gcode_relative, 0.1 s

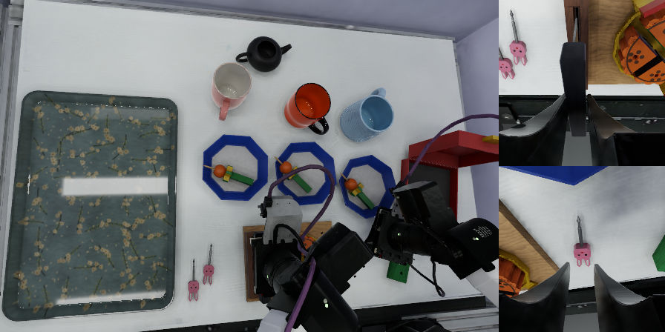R 213 -210 59, 0 0 -100, -32 -95 0, 23. L 197 49 122, 17 0 -98, 3 -100 0, 18. Camera 300 200 708, 15 -21 -97, -2 -98 21

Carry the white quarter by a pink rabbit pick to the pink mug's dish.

T1 G91 G1 X-0.1 Y1.2 Z-8.7 A0.1 B-0.1 C2.0 S24.4
T2 G91 G1 X-0.2 Y0.7 Z-2.9 A0.3 B0.3 C-0.3 S0.0
